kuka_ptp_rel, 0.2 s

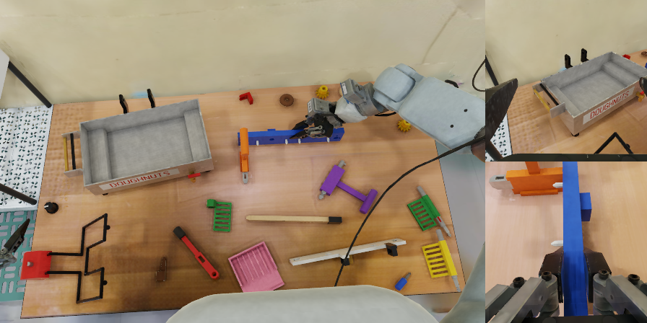R joints 19 50 -87 60 59 11 -55, 546 -137 58, 0 70 -71, 100 -1 -1, 16. L joints 104 -69 -102 -118 -36 25 70, 299 445 317, 89 -38 -24, -39 -92 -2, 101. Camera 101 26 965, 38 -2 -92, -6 -100 0

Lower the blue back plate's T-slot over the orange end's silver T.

R: PTP_REL {A1 -0.40, A2 0.29, A3 -0.01, A4 -0.50, A5 0.00, A6 0.31, A7 0.07}
R: GRIP(0.0)
